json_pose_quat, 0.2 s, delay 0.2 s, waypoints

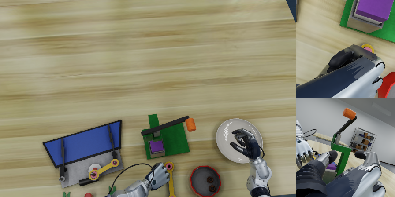R 288 -237 219, 17 94 29, 91 -26 33, 27, tips 12 75 136, 13 114 135, -1 78 86, -15 79 84, -29 84 78. L 205 19 62, 30 4 -95, 40 -91 9, 28, tips -6 79 133, -8 120 132, 4 82 83, 18 84 81, 32 88 73. Camera 71 45 1030, 43 0 -90, -5 -100 -2
{"right": {"position": [0.288, -0.237, 0.219], "rotation": [0.400, -0.385, -0.456, -0.696], "gripper": 0.027, "thumb": [0.012, 0.075, 0.136], "index": [0.013, 0.114, 0.135], "middle": [-0.001, 0.078, 0.086], "ring": [-0.015, 0.079, 0.084], "little": [-0.029, 0.084, 0.078]}, "left": {"position": [0.205, 0.019, 0.062], "rotation": [0.014, 0.967, 0.207, 0.150], "gripper": 0.028, "thumb": [-0.006, 0.079, 0.133], "index": [-0.008, 0.120, 0.132], "middle": [0.004, 0.082, 0.083], "ring": [0.018, 0.084, 0.081], "little": [0.032, 0.088, 0.073]}}

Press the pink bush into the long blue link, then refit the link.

{"right": {"position": [0.288, -0.236, 0.220], "rotation": [0.399, -0.386, -0.456, -0.695], "gripper": 0.030, "thumb": [0.012, 0.075, 0.135], "index": [0.013, 0.113, 0.134]}, "left": {"position": [0.183, -0.015, 0.052], "rotation": [0.024, 0.985, 0.105, 0.132], "gripper": 0.032, "thumb": [-0.005, 0.080, 0.132], "index": [-0.008, 0.119, 0.132]}}
